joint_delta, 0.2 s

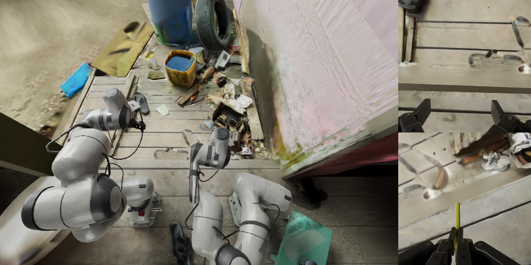R joints -22 -80 75 -168 75 99 11, 236 -115 144, 6 2 -100, -39 -92 -4, 6. L joints 7 -29 0 -155 2 126 5, 359 356 239, 0 1 -100, 1 -100 -1, 88. Camera -121 -25 1167, 45 0 -89, 0 -100 0

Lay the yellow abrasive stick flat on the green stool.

R533466331492348453513494 L500500500500500500500501
